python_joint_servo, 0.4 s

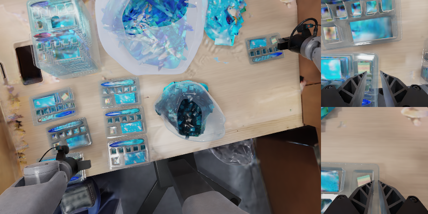R joints -16 -40 -39 -42 110 18 15, 536 -491 30, 50 0 -87, 0 -100 0, 5. L joints -47 -37 109 -112 -122 20 5, 236 402 70, 0 0 -100, -8 -100 0, 21. Camera 334 126 889, 4 -8 -100, -22 -97 7
right.servo_j([-0.280, -0.696, -0.684, -0.735, 1.926, 0.314, 0.259])
right.gripper.move(0.005)
left.servo_j([-0.818, -0.640, 1.900, -1.947, -2.135, 0.342, 0.088])
left.gripper.move(0.021)

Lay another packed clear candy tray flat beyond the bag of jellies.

right.servo_j([-0.295, -0.707, -0.682, -0.716, 1.931, 0.310, 0.266])
right.gripper.move(0.000)
left.servo_j([-0.794, -0.631, 1.882, -1.936, -2.131, 0.339, 0.090])
left.gripper.move(0.022)
